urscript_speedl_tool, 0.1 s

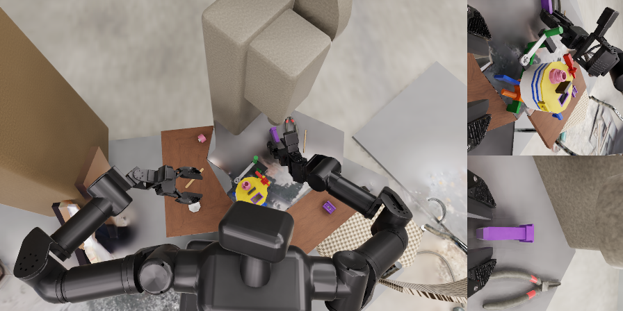R 200 1280 503, -21 66 72, 96 0 28, 35. L -108 1120 264, 82 57 3, 3 0 -100, 55. Camera 1302, 1 95 32, 100 -1 0

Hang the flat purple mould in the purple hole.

speedl(in_tool([0.000, -0.002, 0.005, 0.00, 0.00, 0.00]), a=5) # right
rq_move(143) # right
speedl(in_tool([0.000, 0.000, 0.000, 0.00, 0.00, 0.00]), a=5) # left
rq_move(86) # left
